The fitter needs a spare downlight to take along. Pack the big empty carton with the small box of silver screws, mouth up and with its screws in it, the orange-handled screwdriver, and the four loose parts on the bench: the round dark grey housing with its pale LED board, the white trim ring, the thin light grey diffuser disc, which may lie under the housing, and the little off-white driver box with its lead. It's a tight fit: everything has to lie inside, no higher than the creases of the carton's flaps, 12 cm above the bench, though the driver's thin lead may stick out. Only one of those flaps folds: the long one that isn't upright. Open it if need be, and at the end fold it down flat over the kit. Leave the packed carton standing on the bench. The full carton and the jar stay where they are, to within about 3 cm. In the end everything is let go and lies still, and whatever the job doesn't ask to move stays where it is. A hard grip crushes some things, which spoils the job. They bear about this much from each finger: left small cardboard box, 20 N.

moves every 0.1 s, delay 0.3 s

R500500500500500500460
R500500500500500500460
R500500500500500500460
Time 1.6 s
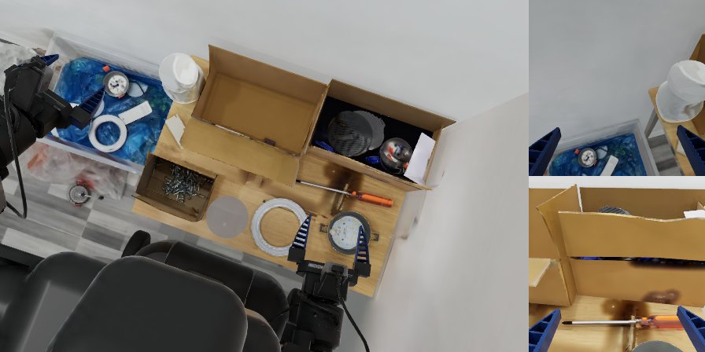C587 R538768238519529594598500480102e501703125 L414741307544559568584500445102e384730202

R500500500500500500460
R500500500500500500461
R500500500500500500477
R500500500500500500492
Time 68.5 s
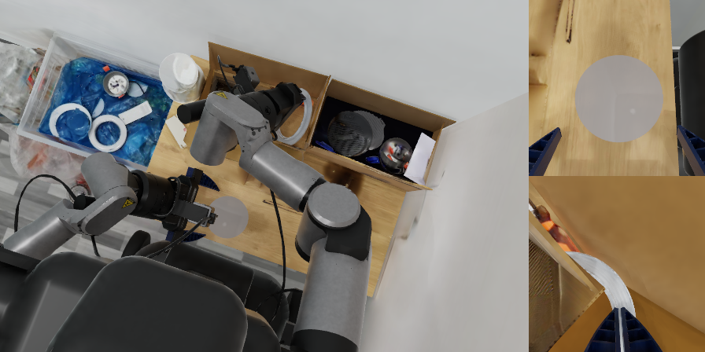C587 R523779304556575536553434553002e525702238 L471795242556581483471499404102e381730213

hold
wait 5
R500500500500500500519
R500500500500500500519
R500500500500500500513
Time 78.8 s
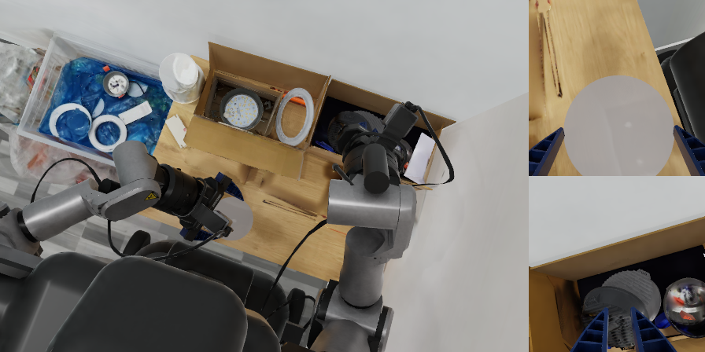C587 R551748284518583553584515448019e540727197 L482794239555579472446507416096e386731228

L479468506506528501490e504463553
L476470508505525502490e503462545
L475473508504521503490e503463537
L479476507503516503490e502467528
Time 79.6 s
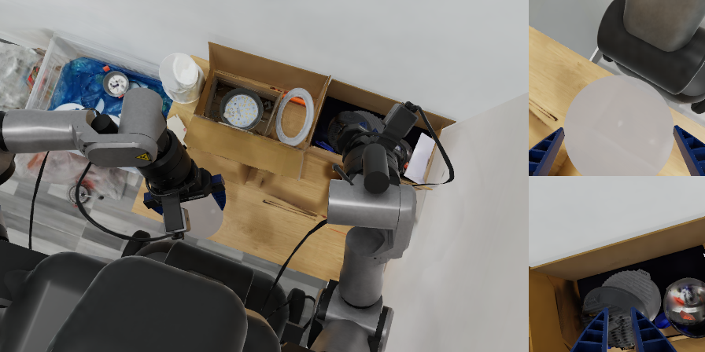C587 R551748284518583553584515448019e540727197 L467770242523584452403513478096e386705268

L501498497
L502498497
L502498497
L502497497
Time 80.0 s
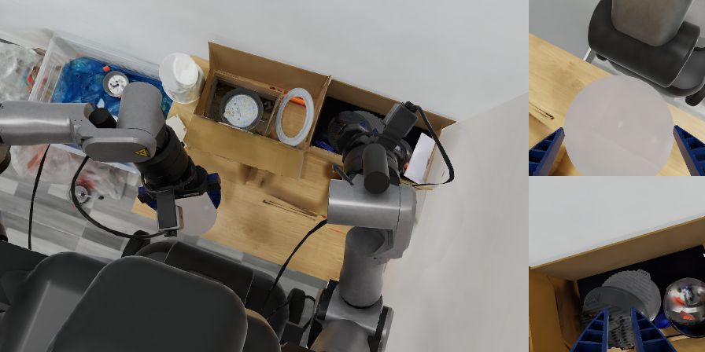C587 R551748284518583553584515448019e540727197 L465768244519585452402512482096e386702271

L501498498
L501499498
hold
hold
hold
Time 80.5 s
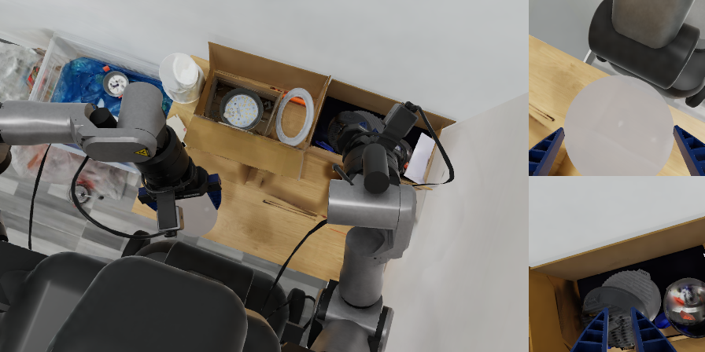C587 R551748284518583553584515448019e540727197 L465768243519585451402512483096e387702271

hold
L502500504e502499502
L508500515502500500490e509495507
L516499531506500501490e519489514
L524496544508500502490e529482519
L530491554510500502490e536476521
L533485560512499503490e540470520
L535478562513498503490e541465518
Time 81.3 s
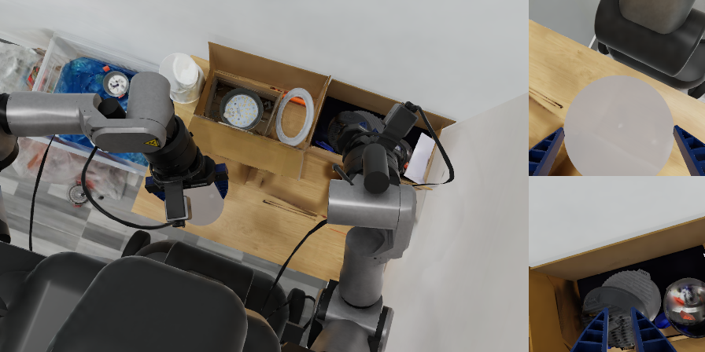C587 R551748284518583553584515448019e540727197 L470767251518587455402512483096e392698274

L535472562514498502490e540462514
L532469557514498501490e536463509
L528469548512498501490e531467505
L521473536510498500490e523474502
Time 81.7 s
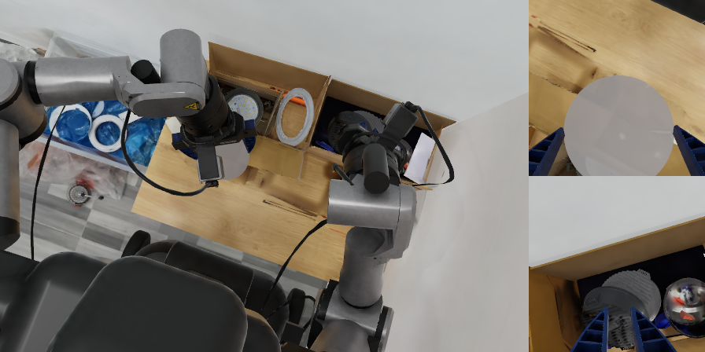C587 R551748284518583553584515448019e540727197 L481762272516593468402511483096e406688282

L512482522506499500490e513483500
L505493509e506493500
L501499502
hold
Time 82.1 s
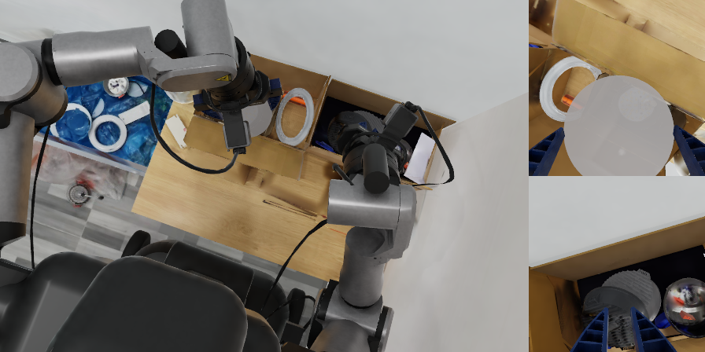C587 R551748284518583553584515448019e540727197 L493749293515598485402513483096e419675284

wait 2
L500505503e502503499
L502518508501499501490e507510498
L502536513502497503490e514521495
L499551515502497505490e519529491
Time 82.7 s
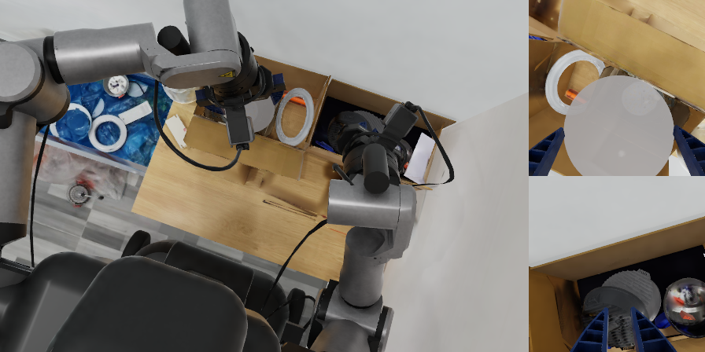C587 R551748284518583553584515448019e540727197 L493748294515598486402513483096e420673284

L495560513501497506490e521533488
L490562509502498507490e521533486
L486557505502499507490e518530485
L486546501501499506490e514524486
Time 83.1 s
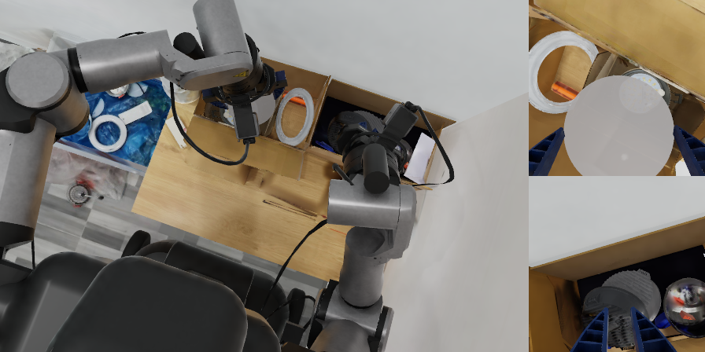C587 R551748284518583553584515448019e540727197 L494764300511599490402509480096e427682282

L490529500501499504490e509515491
L496512499e504506496
L499503500
hold
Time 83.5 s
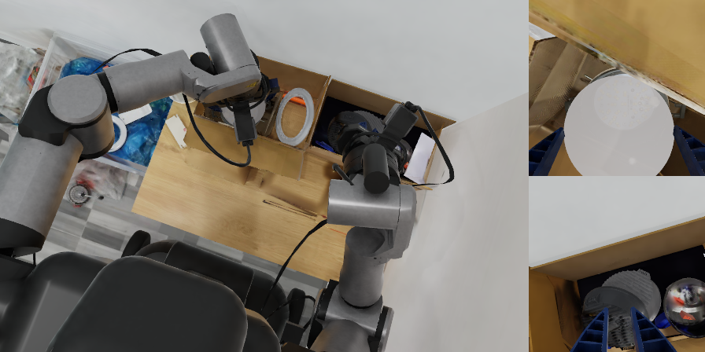C587 R551748284518583553584515448019e540727197 L489784302502600492402500479096e433692277

hold
hold
L499501500500500500514
L499501500500500500507
L499501500500500500505
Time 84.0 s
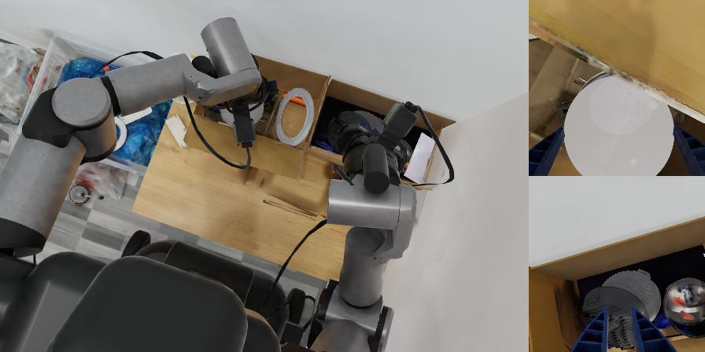C587 R551748284518583553584515448019e540727197 L489786302501600493402500479096e434694276

hold
hold
hold
hold
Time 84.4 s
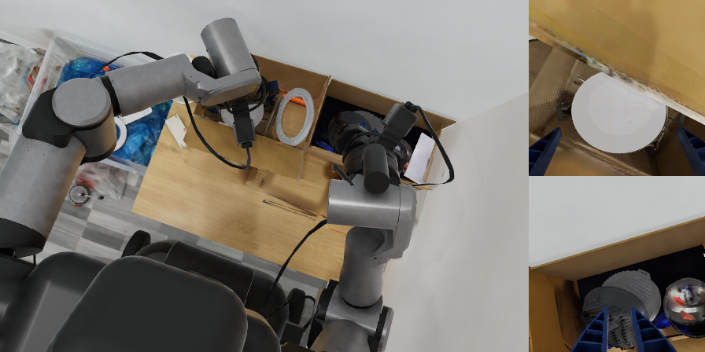C587 R551748284518583553584515448019e540727197 L489786302501600493402500479101e434694276

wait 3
L501498500e500500500
L502493500500501498500e493499503
L503486499501501496500e484498506
L503478502503500495500e477498508
L504471504504501493500e473498508
L503466507506501492500e470497508
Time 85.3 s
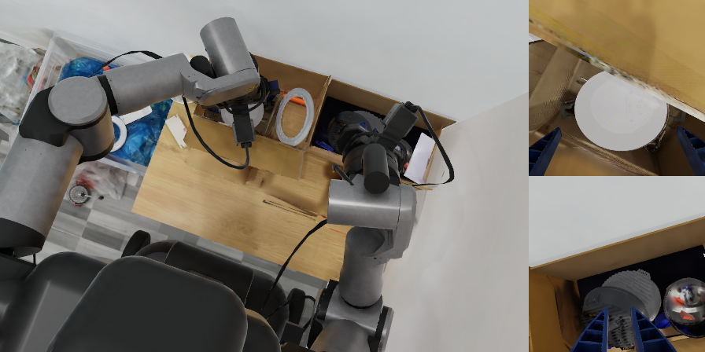C587 R551748284518583553584515448019e540727197 L489785302502600493402501480101e433694276

L501465509507500492500e470496507
L500466509507501492500e473496505
L499471508506500494500e478497503
L499482505504499496500e487498502
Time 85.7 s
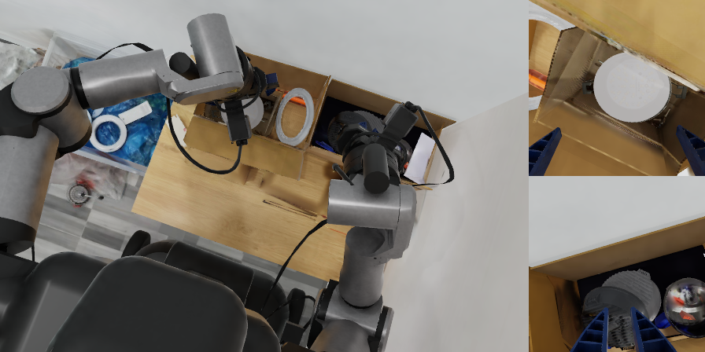C587 R551748284518583553584515448019e540727197 L490772304513599501403513481101e421693280

L500493502e495499501
hold
hold
hold
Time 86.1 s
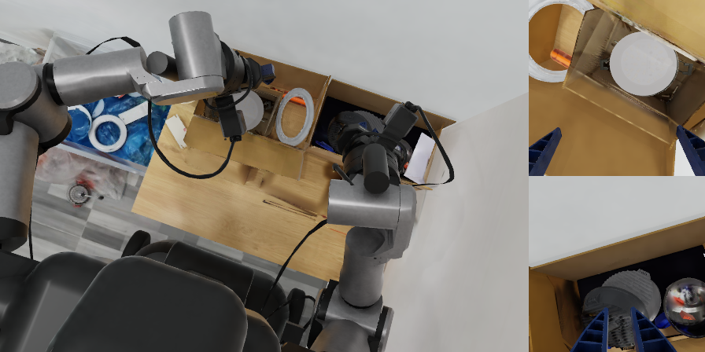C587 R551748284518583553584515448019e540727197 L490763307520598509404521482101e413691281

hold
L500500499499499499500e498502499
L498501496497495497500e493507497
L496503492495488494500e484515494
L491504491492482491500e476522490
L486503493490478489500e469526485
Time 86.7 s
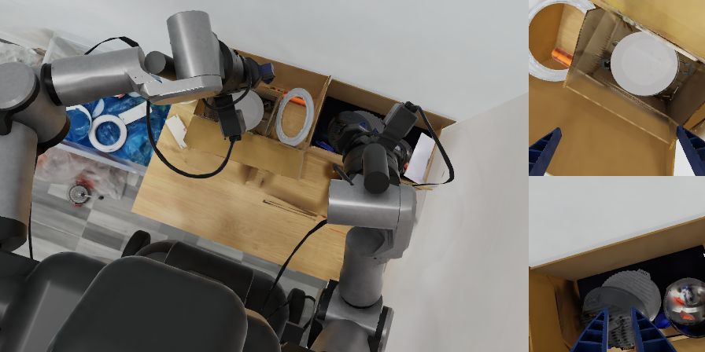C587 R551748284518583553584515448019e540727197 L490762307521597508405523480101e412693280

L478501498490473488500e463528480
L471500502490470488500e459528475
L462499506490467489500e457526470
L453497511492465490500e456522466
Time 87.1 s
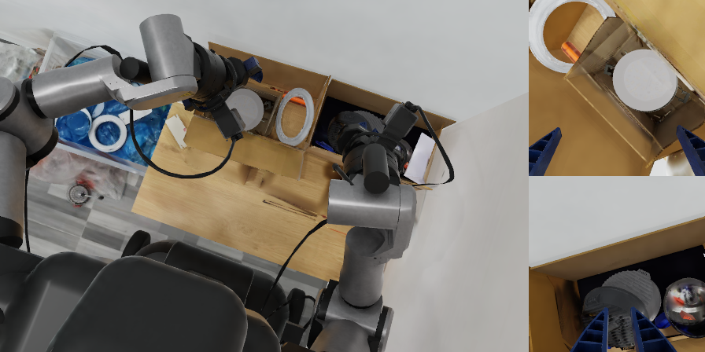C587 R551748284518583553584515448019e540727197 L486763304533594505418531452101e402701276

L446496513494465491500e456517463
L441495513496467493500e459512462
L441494512497470495500e463507463
L444493509498473497500e469502467
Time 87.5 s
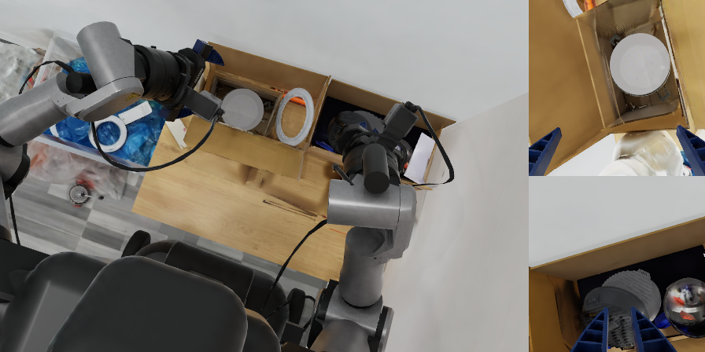C587 R551748284518583553584515448019e540727197 L470762308544589513457534416101e385710263

L451493506500478498500e474500471
L462495504500484499500e481499477
L477497502500490499500e489499487
L491499501500496500500e495499494
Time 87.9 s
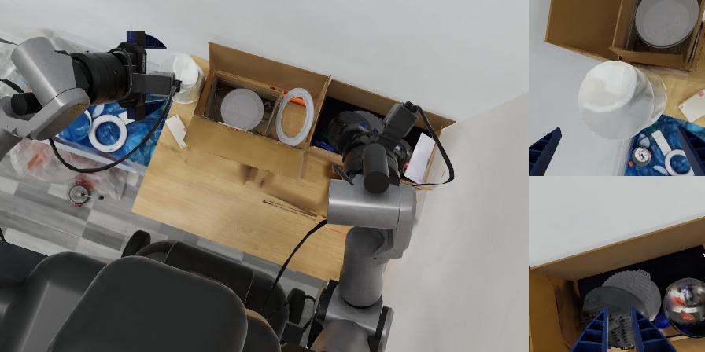C587 R551748284518583553584515448019e540727197 L447759312542586529498532405101e371713250

hold
hold
hold
hold
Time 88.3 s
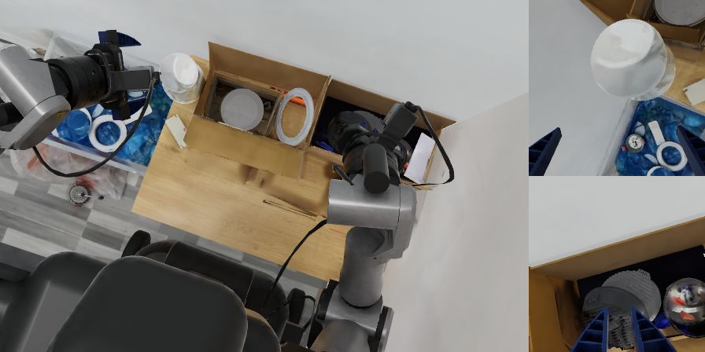C587 R551748284518583553584515448019e540727197 L439758313539586534510532406101e367712244

L501509495498498498500e502506493
L506531482493491495500e509521477
L512557464487483491500e519536457
L517570448483478489500e526540440
L517568441482477489500e530534434
L516554446485479491500e529523440
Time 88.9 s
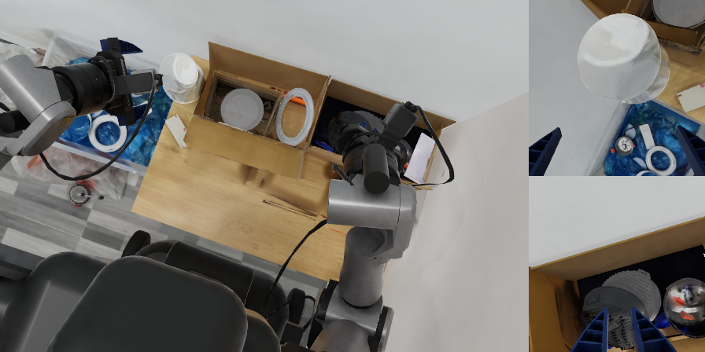C587 R551748284518583553584515448019e540727197 L439762311539586533517529406101e369716241

L510533463490486495500e521512460
L505513483496495498500e509504482
L501503497
hold
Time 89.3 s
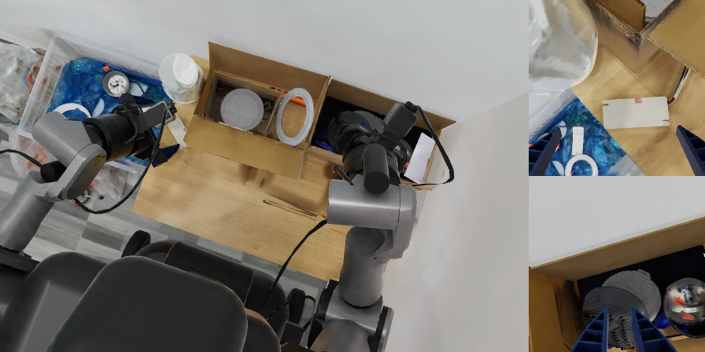C587 R551748284518583553584515448019e540727197 L446790289542587527550502413101e381730217

hold
hold
hold
L506510502e505502502
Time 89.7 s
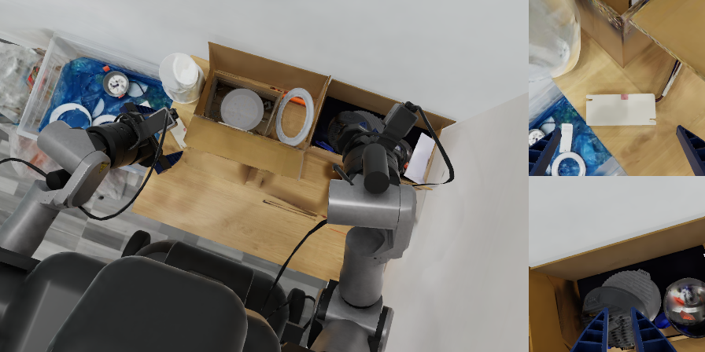C587 R551748284518583553584515448019e540727197 L447792286542587526552500415101e383731213

L514529507e514506508
L516533508e516507510
L510517504e509504506
L504503502
L501499501
hold
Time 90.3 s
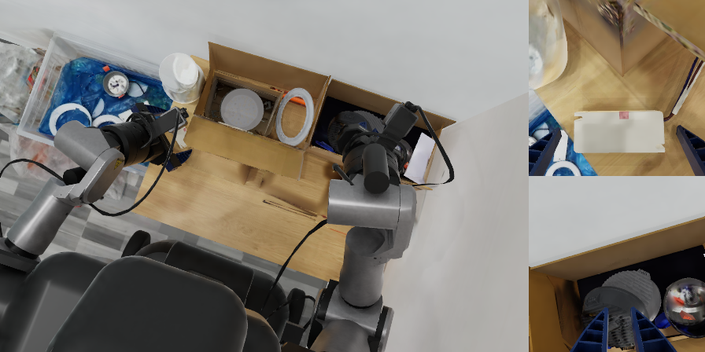C587 R551748284518583553584515448019e540727197 L451801288542587526553500415101e387732215

hold
L501499501500500500460
L501499501500500500460
L501500500500500500471
L500500500500500500486
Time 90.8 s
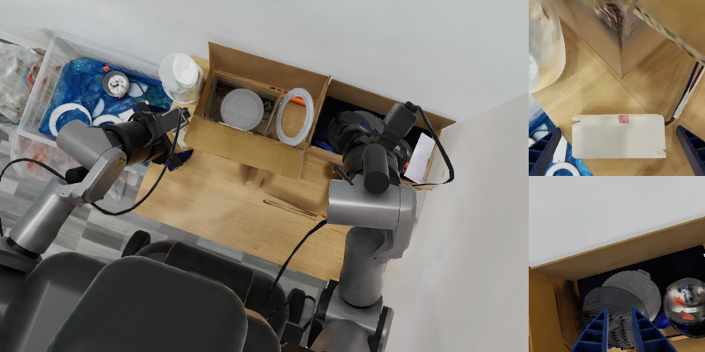C587 R551748284518583553584515448019e540727197 L451802289542587526553500415094e387733216

L500500500500500500486
L500500500500500500486
hold
hold
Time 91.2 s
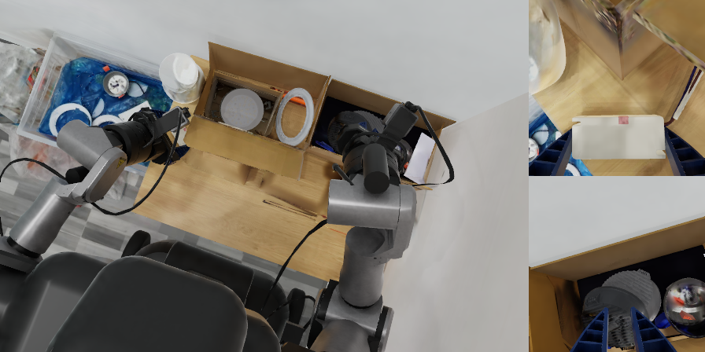C587 R551748284518583553584515448019e540727197 L452802289542587526552500415074e387733216

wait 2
L498496500500502500490e496498501
L493485501502507499490e486494505
L487471502504514499490e474488510
L483460497504520500490e465482514
L484451489505526500490e461476517
L486447481506530501490e460471518
L487450473506531502490e464469517
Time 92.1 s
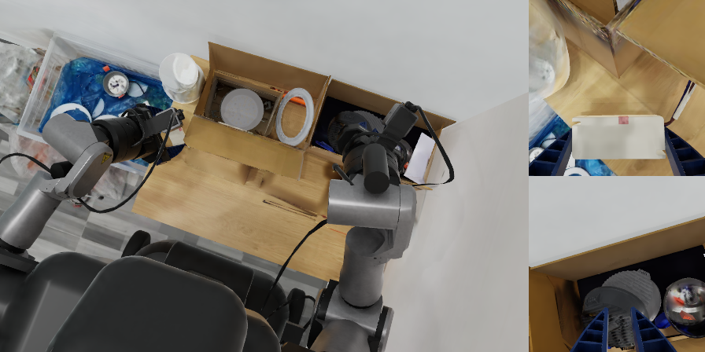C587 R551748284518583553584515448019e540727197 L449793288548585521539502408074e380729219

L489456469504529502490e470470515
L490467471503524502490e477475512
L493481482502515501490e486484507
L496493492500505501490e494493502
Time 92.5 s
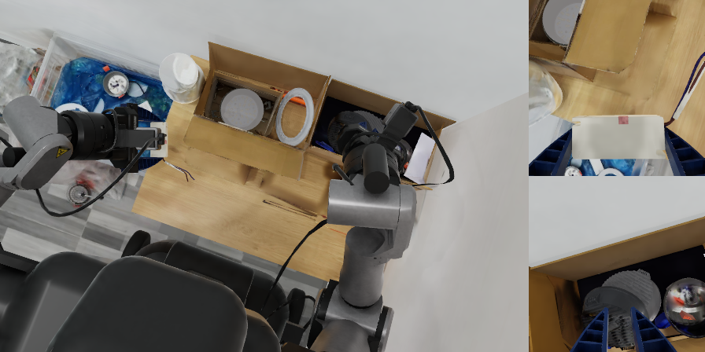C587 R551748284518583553584515448019e540727197 L445772278553585505496509400074e366719225

L498499499
hold
hold
hold
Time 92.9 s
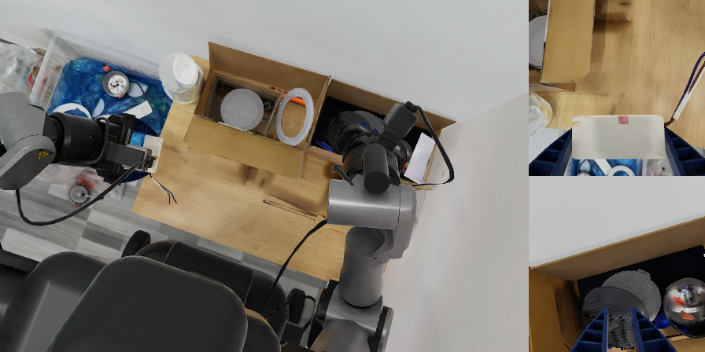C587 R551748284518583553584515448019e540727197 L443765272552585497478510403074e360713228

L501500501501501500490e500500502
L507499503501504499490e503501507
L517498505502507497490e507503515
L525497508504511496490e512504521
L532496509505514495490e516505528
L539494511506516495490e520503534
L542493511507519495490e524501539
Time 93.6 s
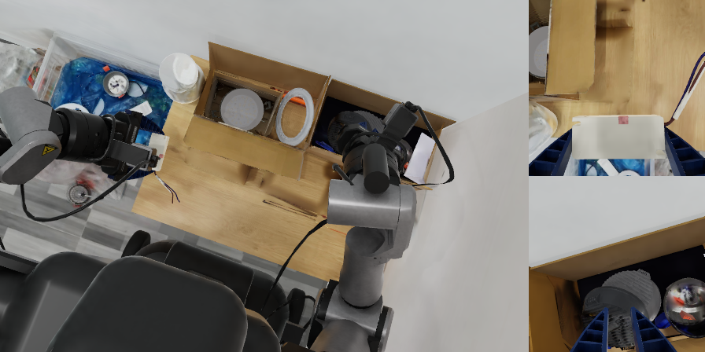C587 R551748284518583553584515448019e540727197 L446765273553585496473512404074e361713231

L544491511508521495490e527497542
L545490512510522497490e530492543
L544489514511522498490e533487544
L542489515512523499490e534482543
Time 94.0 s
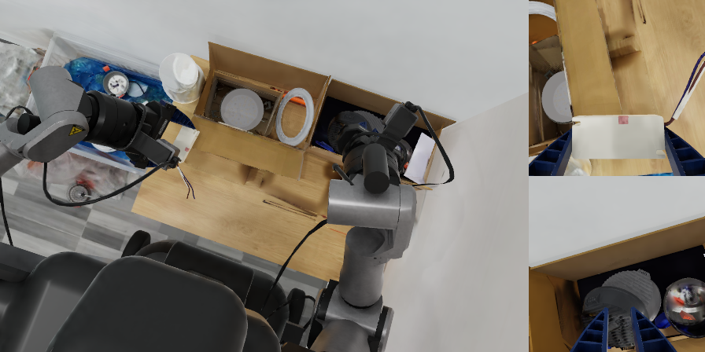C587 R551748284518583553584515448019e540727197 L462763278557582489449524417074e370713247

L538489517514523500490e535477541
L535487519515522501490e535472537
L531486522515520503490e535469533
L527485525516519504490e534466529
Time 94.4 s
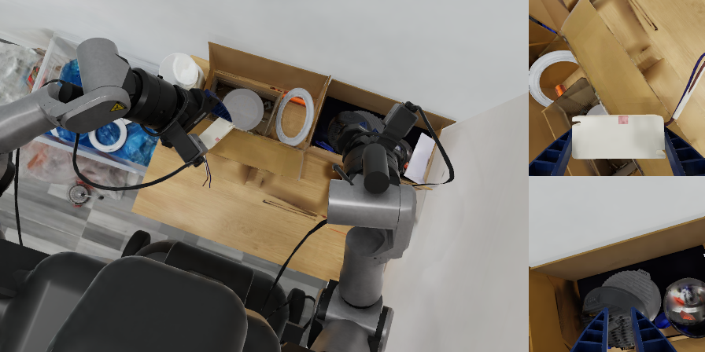C587 R551748284518583553584515448019e540727197 L479759284554583484426537443074e383708264

L523484527516517504490e530465524
L519483527515514504490e527466519
L515483527514512504490e524468514
L512483525513511504490e520471510
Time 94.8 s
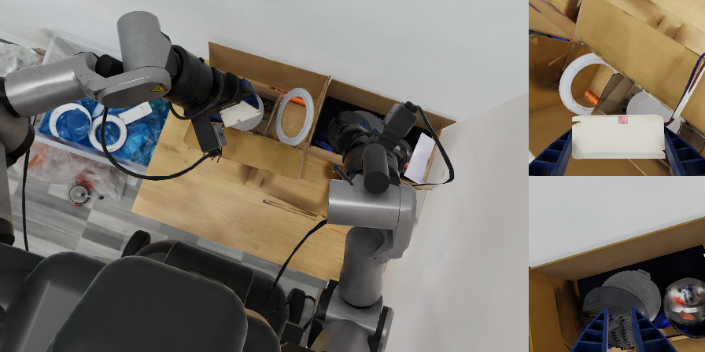C587 R551748284518583553584515448019e540727197 L490754294545588489412542476074e397695277

L510484522511508503490e516475507
L508487516508505502490e512482504
L504493509504503501490e507490502
L502497502e503496501
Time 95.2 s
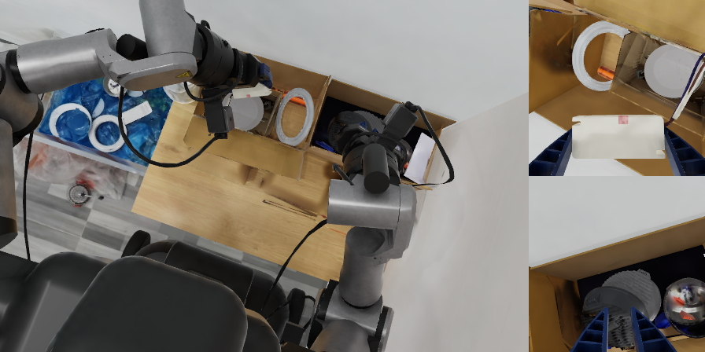C587 R551748284518583553584515448019e540727197 L495748304539592500408539500074e405683283

hold
hold
hold
hold
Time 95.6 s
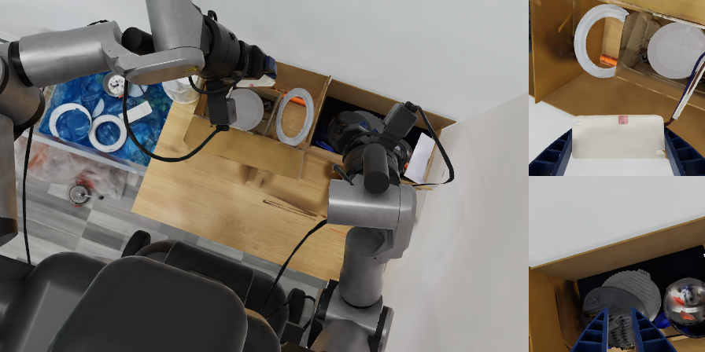C587 R551748284518583553584515448019e540727197 L496745308537593503407537505074e408679284

L502505500500501500490e503502500
L502519501499503502490e509507499
L502536500498505504490e517513498
L501551498497506506490e523519495
L499560496497508507490e527522493
L496563495497508507490e528523491
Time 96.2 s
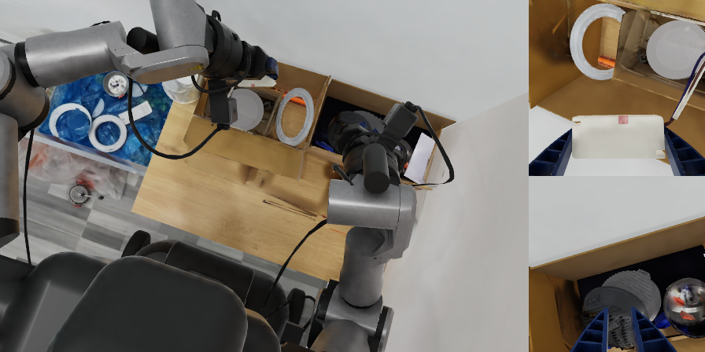C587 R551748284518583553584515448019e540727197 L497750309536593502407536508074e411681284

L493560495499508507490e526522489
L491552495500508507490e523520489
L492540495500506505490e518515490
L494524497500503503490e511509494
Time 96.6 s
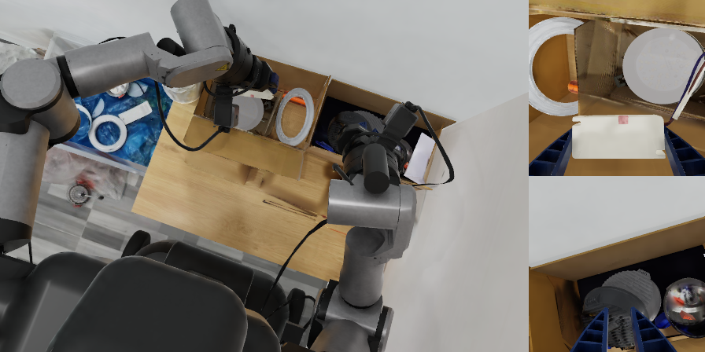C587 R551748284518583553584515448019e540727197 L497770308528596496406529518074e420688282

L497510498e504504497
L500503498
L500502498
L500501498
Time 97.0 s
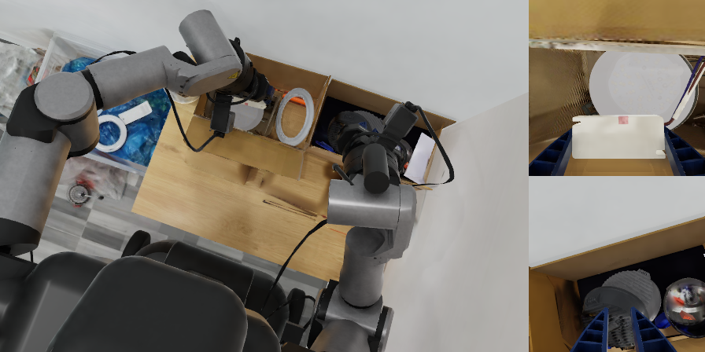C587 R551748284518583553584515448019e540727197 L494786307521598494406522526074e428694278

L500501499
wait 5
L500500500500500500514
L500500500500500500510
L500500500500500500506
hold
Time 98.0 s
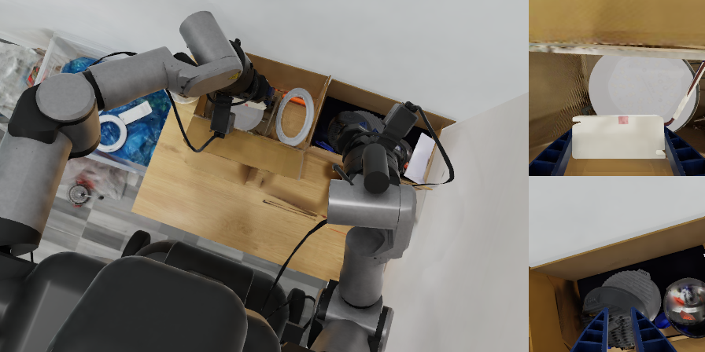C587 R551748284518583553584515448019e540727197 L494787306521598494406522526075e428694278

hold
hold
hold
hold
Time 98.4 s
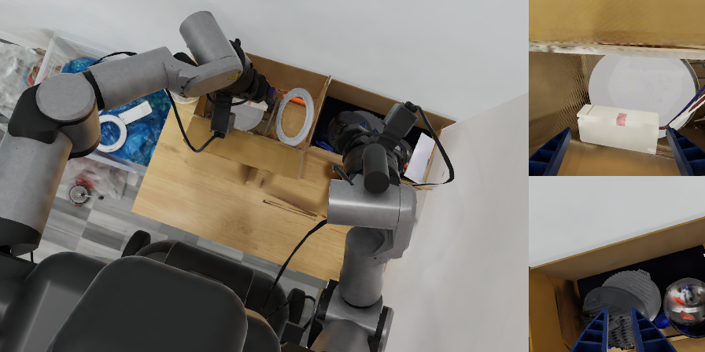C587 R551748284518583553584515448019e540727197 L494787306521598494406522526083e428694278

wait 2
L499498498499499500500e498499501
L499491495496495499500e491496504
L497480491493490497500e482492508
L495470487491487496500e473488510
L491463482488485497500e468484510
L487457477487484498500e465482509
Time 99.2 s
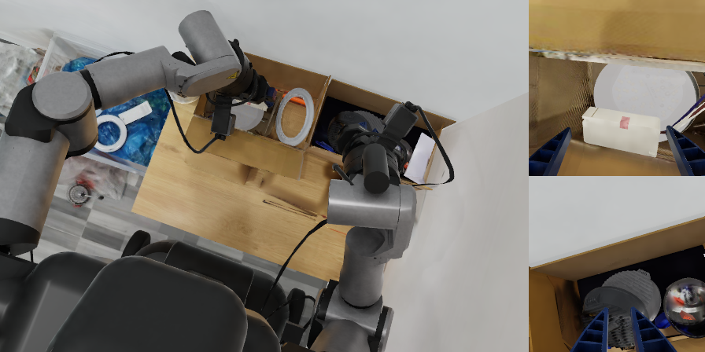C587 R551748284518583553584515448019e540727197 L494785304522597491405524521083e425693279

L483453474487485499500e462479507
L480453470487486500500e462478505
L476455469488487502500e463478502
L475460469490489503500e466479499
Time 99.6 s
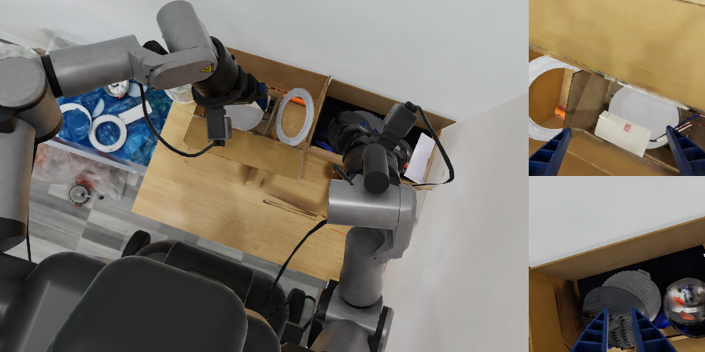C587 R551748284518583553584515448019e540727197 L490769295529593479404528494083e412687282

L476467472492491504500e472482498
L480476478494493504500e479486497
L488485487496496502500e487491498
L495493495e495496499
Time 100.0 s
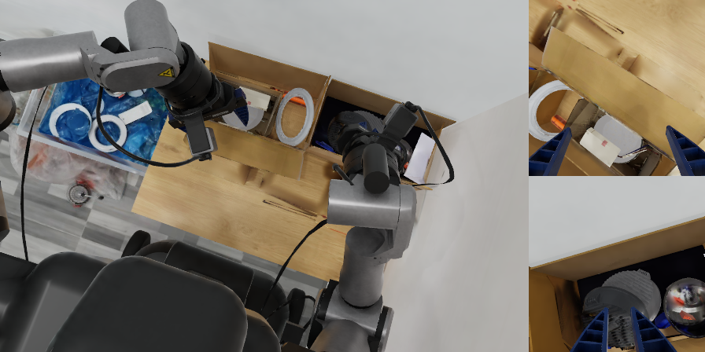C587 R551748284518583553584515448019e540727197 L480752282531590469407522471083e398679283

L499498500
hold
hold
hold
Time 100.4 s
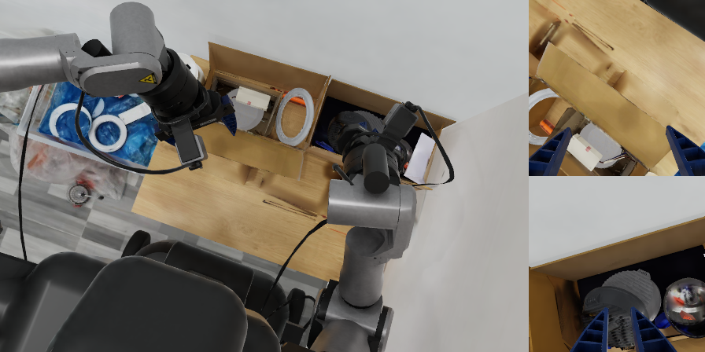C587 R551748284518583553584515448019e540727197 L476747277530589466408518466083e393676282

L500501500501501500500e499501500
L501506497501503498500e498506499
L504513492501506495500e496514497
L506520487502508492500e495521495
L508525483503510490500e493527492
L510528479504512488500e492533489
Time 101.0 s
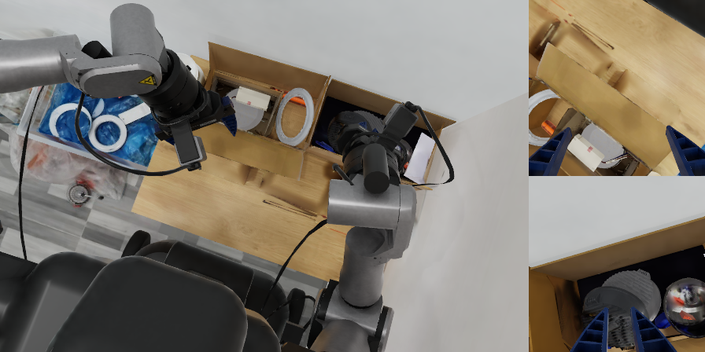C587 R551748284518583553584515448019e540727197 L476748277530589467407519468083e393676282

L512529476505512485500e490537484
L514528474506512483500e487540479
L514526473507512482500e486541474
L516522472509511480500e484541469
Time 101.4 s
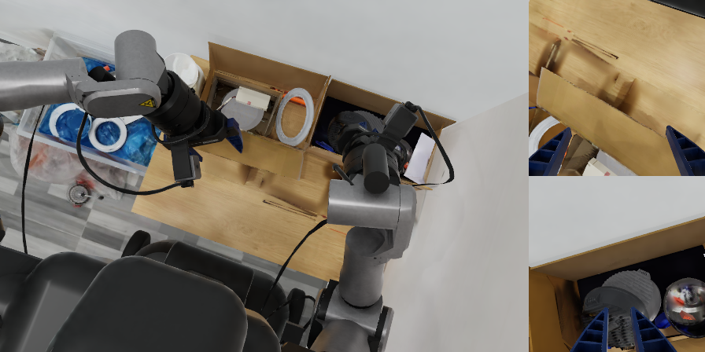C587 R551748284518583553584515448019e540727197 L480759270540586467408537486083e389689278

L515517474511509479500e482540462
L514512476513507480500e481538457
L512508481515504480500e481534452
L509504486517502481500e481529448
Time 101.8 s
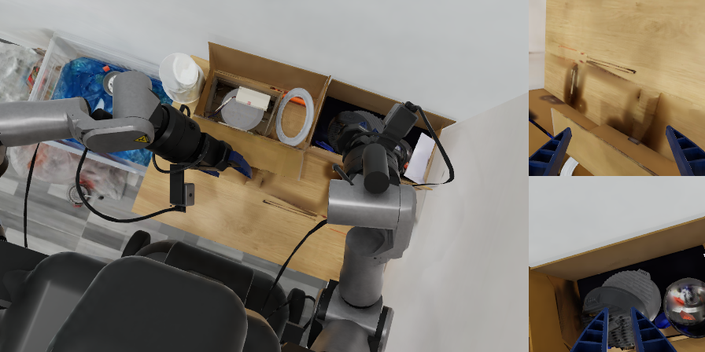C587 R551748284518583553584515448019e540727197 L487769261557577470422561510083e383705266

L503502492518500484500e482524445
L499498497520498486500e483518444
L494497502520496489500e484512443
L489496505520494492500e487507445
